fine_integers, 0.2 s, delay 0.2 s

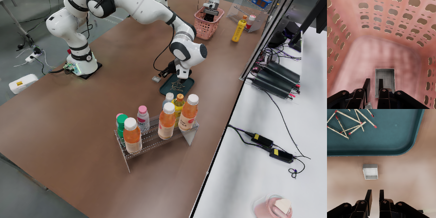R 506 -376 97, -65 4 -76, -5 -100 -1, 16. L 527 391 27, 4 -42 -91, -96 -26 8, 18. Camera 888 -1139 884, -24 54 -81, 87 49 6
50636,-37594,9711,-29224,613,10709,1551,52694,39100,2706,22335,-16725,4217,1822

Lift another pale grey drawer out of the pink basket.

50117,-30788,13147,-28510,4527,9396,1577,52694,39100,2705,22325,-16727,4218,75
